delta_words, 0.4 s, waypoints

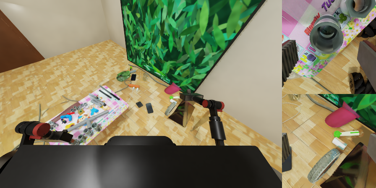R 406 652 509, 2 64 76, 100 -2 -1, 70. L -497 692 122, 0 100 0, 100 0 -3, 54. Base. Camera 811, 1 79 61, 100 -1 0

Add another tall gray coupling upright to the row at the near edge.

R right 0 tipaway 0 L left 3 up 30 away 4 tipaway 1 close 5 B500500500
